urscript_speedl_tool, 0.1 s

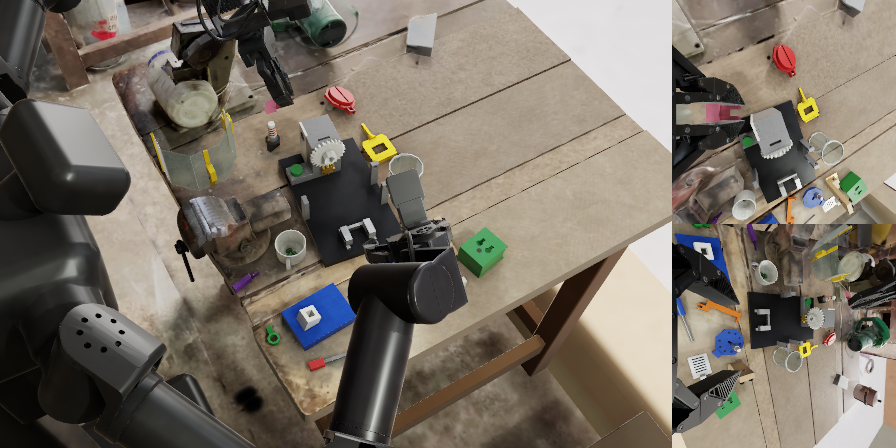R 115 1021 642, -8 76 65, 96 -13 27, 91. L -97 1051 994, 35 93 -12, 1 -13 -99, 23. Camera 1211, 0 84 55, 100 0 0

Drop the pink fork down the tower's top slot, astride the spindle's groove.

speedl(in_tool([-0.020, 0.013, -0.038, 0.00, 0.00, 0.00]), a=5) # right
rq_move(30) # right
speedl(in_tool([0.016, 0.008, -0.022, -0.01, 0.13, -0.07]), a=5) # left
rq_move(254) # left
